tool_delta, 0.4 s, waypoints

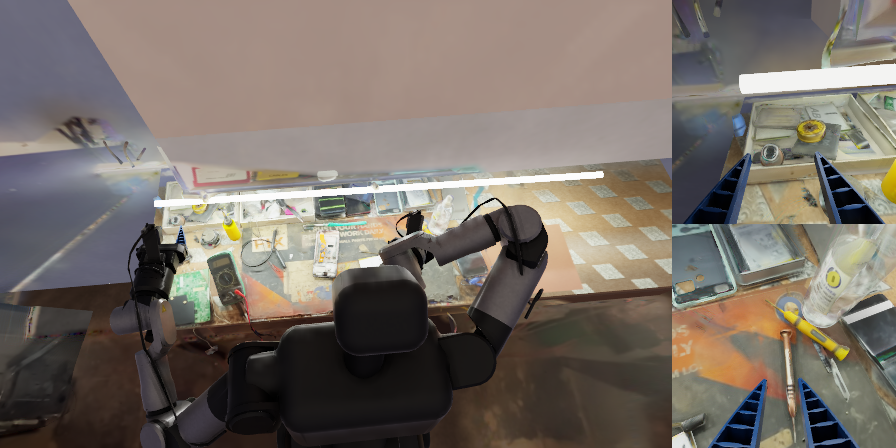R 199 1092 495, 26 78 57, 96 -13 -25, 27. L -483 1016 515, -7 27 96, 100 5 6, 52. Camera 1145, -2 89 46, 100 2 0

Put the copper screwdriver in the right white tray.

R502508500498500502501 L500500500500500500499
